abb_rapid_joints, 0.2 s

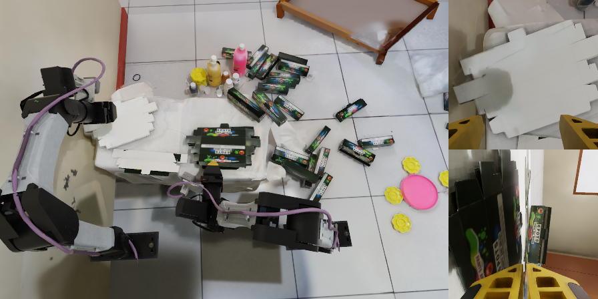R joints 76 120 57 1 73 -29, 241 15 40, 96 -9 -25, 25 -2 97, 2. L joints 8 97 81 -49 4 7, 401 358 143, 42 0 -91, 0 -100 0, 59. Camera 33 -8 846, 31 -2 -95, -5 -100 0
T_ROB_R: MoveAbsJ [76.3,119.9,57.0,1.1,73.0,-29.3], vmax, fine, tool0;
T_ROB_R: g_MoveTo 2.0;
T_ROB_L: MoveAbsJ [8.4,96.8,80.5,-48.9,3.6,7.5], vmax, fine, tool0;
T_ROB_L: g_MoveTo 59.0;

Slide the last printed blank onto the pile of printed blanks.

T_ROB_R: MoveAbsJ [76.2,119.9,56.2,2.1,72.9,-30.2], vmax, fine, tool0;
T_ROB_R: g_MoveTo 0.0;
T_ROB_L: MoveAbsJ [8.5,97.1,80.5,-49.0,3.7,7.7], vmax, fine, tool0;
T_ROB_L: g_MoveTo 59.7;
